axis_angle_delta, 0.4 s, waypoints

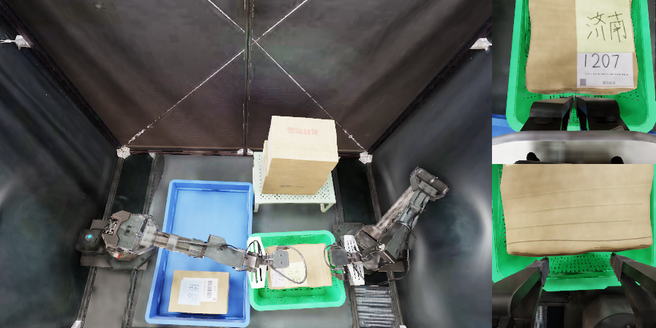R -76 -312 166, -4 46 -89, 100 6 -2, 64. L -82 -74 172, 3 -44 -90, -100 -7 1, 0. Camera -166 8 1139, 44 -1 -90, 1 -100 2

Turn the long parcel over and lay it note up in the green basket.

right position: 0.0 0.6 -4.7; rotation: 0.75 -0.64 0.17 1.8
left position: 1.0 -0.7 -4.2; rotation: -0.83 -0.52 0.20 1.7
